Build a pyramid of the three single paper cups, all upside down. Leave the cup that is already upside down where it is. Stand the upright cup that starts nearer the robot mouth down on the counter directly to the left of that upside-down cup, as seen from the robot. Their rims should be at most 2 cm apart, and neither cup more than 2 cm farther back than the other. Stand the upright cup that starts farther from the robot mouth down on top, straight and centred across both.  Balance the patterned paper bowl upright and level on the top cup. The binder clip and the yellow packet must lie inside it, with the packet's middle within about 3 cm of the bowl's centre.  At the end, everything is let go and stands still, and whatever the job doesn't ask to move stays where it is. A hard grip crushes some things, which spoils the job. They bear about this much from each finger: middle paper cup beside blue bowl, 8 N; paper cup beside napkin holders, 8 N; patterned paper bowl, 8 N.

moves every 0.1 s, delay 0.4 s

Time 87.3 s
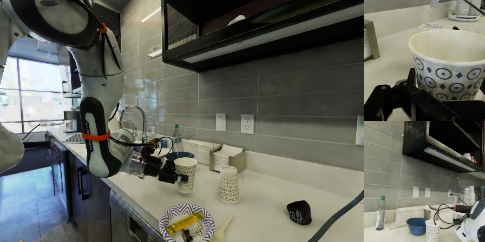C504 R505563387598519495495500400075e431454322

R498495495
R499494496
R499495498
R499496499
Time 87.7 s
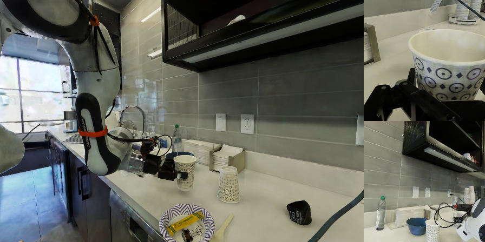C504 R504561387598518495495499400075e427451322

hold
hold
hold
R500502501
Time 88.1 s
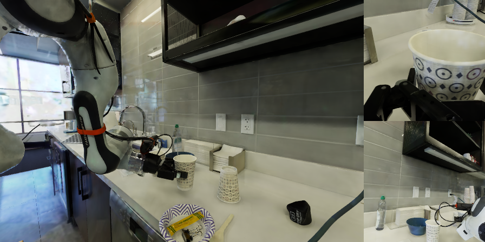C504 R504560385598518493493499400075e425451322

R500502501
R500502501
R500502501
R500502501
R500502501
R500502501
R501490502503501500500
R502479503505501500500
R509475508523504500500
R517472512539507498500
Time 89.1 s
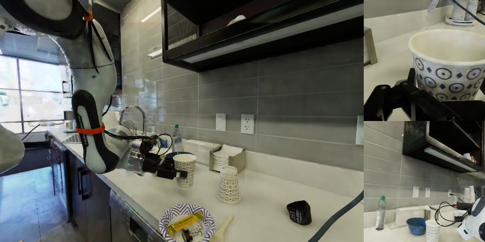C504 R504559385598517493493499400075e423450322

R524477515554510497500
R528486517561512498500
R530494519565513500500
R532500521567513501500e532512495
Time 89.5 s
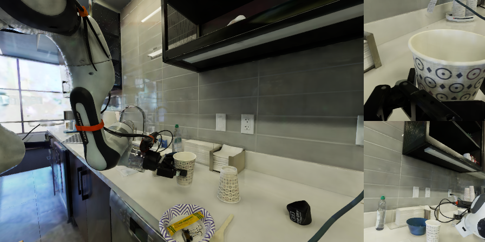C504 R505557387598519494491512401075e421449322

R534504524568513501500e537515494
R536505524568513501500
R536506525568513501500
R535507526568513501500
